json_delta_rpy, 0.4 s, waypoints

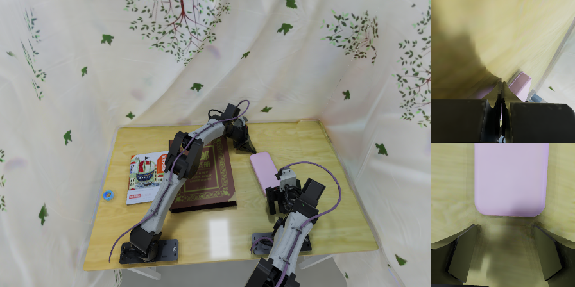R 153 -251 23, 67 20 -71, 23 -97 -5, 80. L 395 -194 10, -8 -76 -65, -2 -65 76, 0. Camera -169 -17 908, 56 -1 -83, -6 -100 -3

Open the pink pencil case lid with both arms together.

{"right": {"position": {"x": 11.4, "y": -7.5, "z": 3.0}, "rotation": {"roll": -2.2, "pitch": -3.3, "yaw": -0.4}}, "left": {"position": {"x": 0.0, "y": -0.1, "z": 0.0}, "rotation": {"roll": 0.5, "pitch": 0.2, "yaw": -0.5}}}
